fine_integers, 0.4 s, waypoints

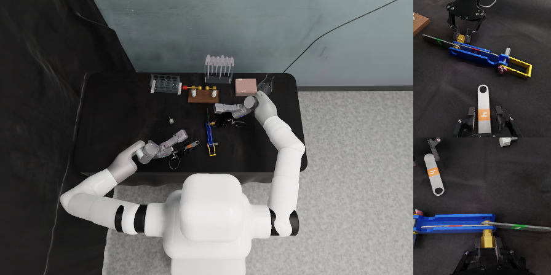R 502 -41 23, -11 70 -70, 99 16 0, 21. L 365 99 42, 38 -64 -67, -86 -51 1, 34. Camera -6 10 1245, 33 -1 -94, 2 -100 1
50167,-4110,2318,-15908,-18709,-6666,2140,36466,9933,4172,22148,-12541,9884,3403

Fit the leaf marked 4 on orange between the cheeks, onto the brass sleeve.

50173,-4121,2297,-15916,-18718,-6660,0,36415,10190,1625,22159,-12547,9873,3410
